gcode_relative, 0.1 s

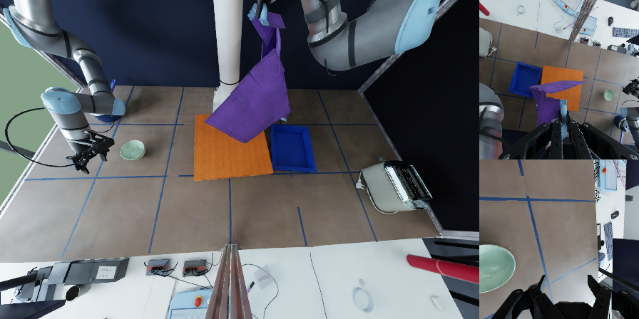R 601 -627 197, 43 -23 -87, 87 -16 47, 87. L 447 76 689, 2 -8 -100, 19 -98 8, 12. Camera 861 -1 815, -41 7 -91, 5 100 5

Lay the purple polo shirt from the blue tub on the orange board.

T1 G91 G1 X4.0 Y23.5 Z3.7 A-2.5 B-2.5 C6.6 S87.1
T2 G91 G1 X0.0 Y0.0 Z0.0 A0.0 B0.0 C0.0 S0.2
